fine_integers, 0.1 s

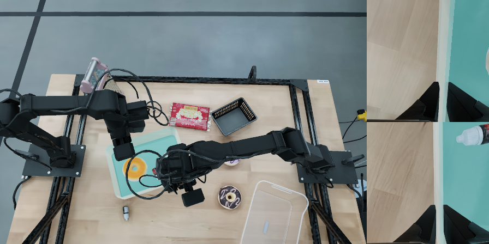R -85 34 123, 0 25 -97, 94 34 9, 4. L 36 233 126, -11 0 -99, -94 -34 10, 5. Camera -292 20 1024, 42 1 -91, 2 -100 0
-8470,3355,12336,-17014,-24532,-3131,437,3623,23270,12591,25152,-17700,-1396,463

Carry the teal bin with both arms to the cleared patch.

-8884,3182,12420,-16930,-24549,-3236,0,3279,22837,12692,25130,-17635,-1362,0
